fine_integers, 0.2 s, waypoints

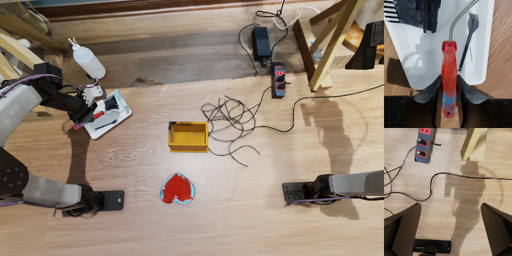R 339 -448 306, 56 2 -83, 9 -99 4, 86. L 316 432 63, 14 -29 -95, -86 -52 3, 18. Camera 44 31 708, 31 0 -95, -4 -100 -2
33931,-44801,30630,29861,1582,9141,8639,31569,43182,6345,25558,-14319,3911,1756

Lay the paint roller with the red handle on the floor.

33930,-44800,30623,29863,1583,9138,8700,32066,42876,8413,25460,-14512,4607,0
